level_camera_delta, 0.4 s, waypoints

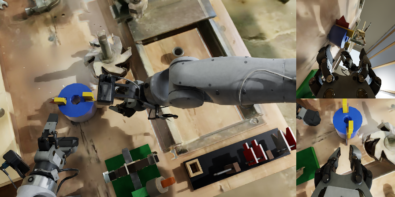R -97 732 233, -75 67 2, 4 1 100, 26. L -223 704 158, 9 39 92, -21 -89 40, 83. Camera 798, 0 95 32, 100 0 0

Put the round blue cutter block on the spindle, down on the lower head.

R470529504500500500499 L500500500500500500499
